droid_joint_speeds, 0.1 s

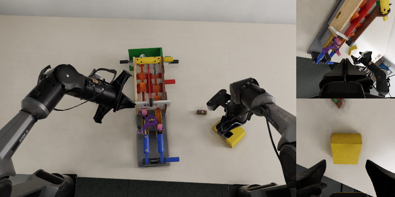R joints 14 95 -50 -7 60 -27, 223 -265 65, -18 -18 -97, 69 -72 0, 87. L joints -21 80 -57 -43 62 -45, 235 81 216, 5 -65 -76, 70 -52 50, 0. Camera -3 12 840, 38 3 -93, 5 -100 -1

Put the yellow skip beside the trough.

[0.00, 0.00, 0.00, 0.00, 0.00, 0.00, 0.07, 0.14, 0.05, -0.02, -0.28, 0.03, -0.44, 1.00]
